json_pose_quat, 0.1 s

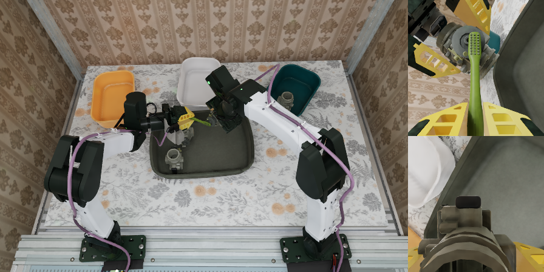R 377 -31 168, 38 21 -90, -70 -57 -43, 59. L 376 65 165, 26 -95 -19, -39 8 -92, 12. Camera -154 -19 956, 50 4 -86, 1 -100 -5
{"right": {"position": [0.377, -0.031, 0.168], "rotation": [0.184, -0.876, 0.427, -0.126], "gripper": 0.059}, "left": {"position": [0.376, 0.065, 0.165], "rotation": [0.032, 0.239, -0.735, 0.634], "gripper": 0.012}}

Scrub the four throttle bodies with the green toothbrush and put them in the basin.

{"right": {"position": [0.373, -0.033, 0.169], "rotation": [0.204, -0.889, 0.398, -0.094], "gripper": 0.018}, "left": {"position": [0.339, 0.092, 0.175], "rotation": [0.015, 0.206, -0.735, 0.645], "gripper": 0.000}}
